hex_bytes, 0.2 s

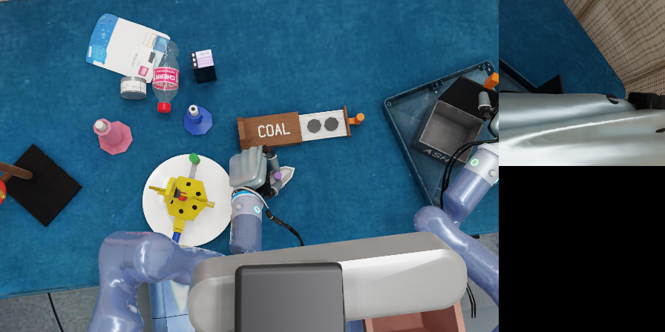R 472 898 307, -27 57 78, 53 -58 61, 61, tips -36 72 135, -34 152 133, -28 83 92, -42 84 79, -72 97 92. L 61 1051 150, 72 68 -8, -14 26 96, 17, tips 16 84 122, 13 125 124, 15 85 84, 29 85 71, 58 99 87. Camera 1121, 0 99 16, 100 0 0

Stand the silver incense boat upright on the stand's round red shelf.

88476A7E786C7FD7CE4278008008008008008008008008008008008008008008007B880A7517AE7E77B4FFF800800800800800800800800800800800800800800800
